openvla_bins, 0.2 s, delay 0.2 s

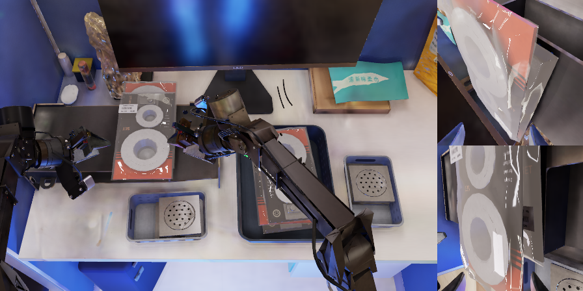R -89 0 944, -75 12 66, 64 39 66, 49. L -263 4 930, 67 -8 74, -66 39 64, 49. Camera 1005, 0 -51 -86

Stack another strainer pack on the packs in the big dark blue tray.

128 129 128 127 128 128 144 128 128 131 128 128 128 144
